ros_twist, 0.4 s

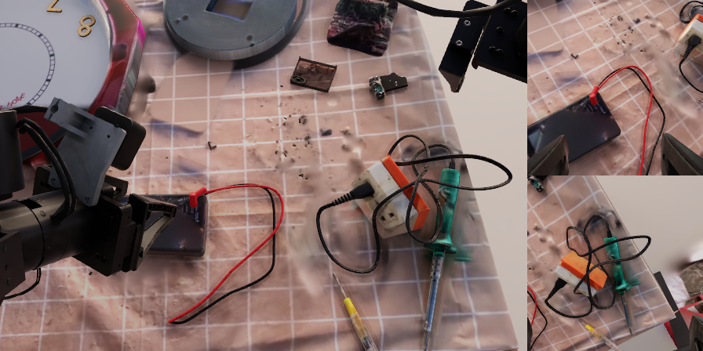R 310 -208 222, 15 2 -99, -46 -89 -9, 98. L 262 145 163, 51 -48 -71, -55 -82 15, 60. Camera -9 1 716, 46 4 -89, -5 -100 -6

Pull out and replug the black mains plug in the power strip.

right_twist: {linear: {x: 0.031, y: 0.091, z: -0.120}, angular: {x: 0.26, y: 0.51, z: -0.77}}
right_gripper: {position: 0.098}
left_twist: {linear: {x: 0.009, y: -0.205, z: -0.158}, angular: {x: -0.32, y: -0.43, z: -0.80}}
left_gripper: {position: 0.032}
